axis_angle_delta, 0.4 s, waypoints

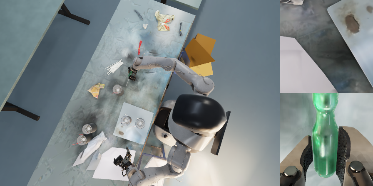R 595 -280 39, 32 21 -92, 94 8 34, 23. L 352 446 243, 75 -30 -59, -39 -92 -3, 121. Camera 319 90 1424, 7 -14 -99, -92 -39 -1

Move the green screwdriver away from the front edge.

right position: -0.1 0.1 -1.5; rotation: -0.53 0.30 0.79 0.3; gripper: 0.9
